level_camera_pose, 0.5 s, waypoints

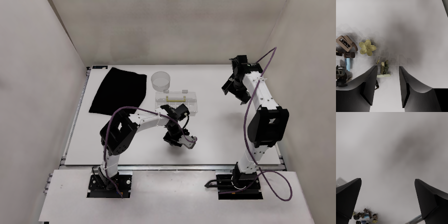R 339 788 571, 29 91 29, 72 -1 -70, 86. L 33 927 388, 32 92 -23, -56 -1 -83, 37. Camera 954, -1 85 52, 100 1 0
R585697393529591529572499430086 L508732347532592477444499417037

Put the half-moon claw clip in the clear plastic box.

L508736347531593477444498417037
